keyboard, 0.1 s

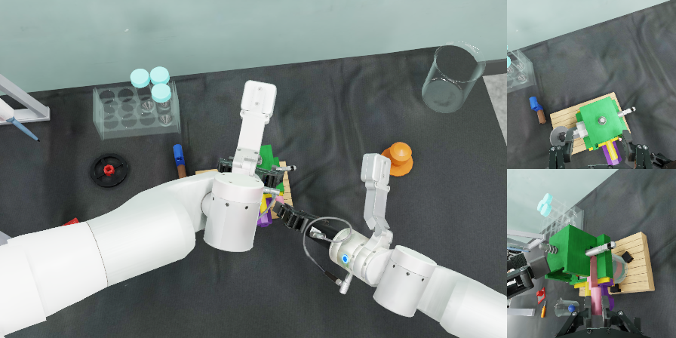R 52 969 400, -61 49 63, 69 71 12, 12. L -3 893 440, 8 78 62, 98 5 -19, 61. Camera 1083, 0 90 44, 100 0 0

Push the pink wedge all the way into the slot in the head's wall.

R> x12 L> a6 k1 e4
